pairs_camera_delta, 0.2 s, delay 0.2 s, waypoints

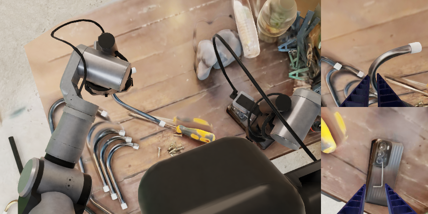R 264 45 1127, -16 5 99, 61 -78 14, 35. L -135 -50 1127, -1 8 100, 99 -12 2, 14. Camera 1193, 0 -17 -99

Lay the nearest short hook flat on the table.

R: position x=-112 y=-4 z=-22 rotation rx=+6.6 ry=-11.3 rz=-3.1 grip=+1 | L: position x=+1 y=+0 z=+0 rotation rx=-0.1 ry=+0.1 rz=+0.0 grip=-14
